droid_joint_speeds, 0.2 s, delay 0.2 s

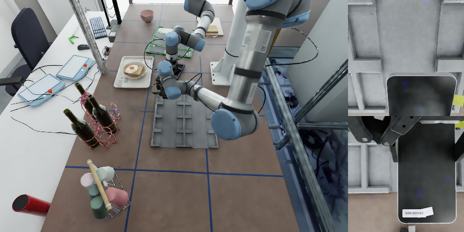R joints 24 -19 59 -88 106 -16, 423 162 98, 0 0 -100, 100 -1 0, 7. L joints -43 -105 -95 -130 -128 -158, 444 279 86, -1 -35 -94, 100 -1 0, 76. Camera 369 1127 995, 3 -58 -82, -100 -4 -1

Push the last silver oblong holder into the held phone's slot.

[0.00, 0.01, -0.01, 0.00, 0.00, 0.00, 0.93, 0.00, 0.00, 0.00, 0.00, 0.00, 0.00, 0.59]
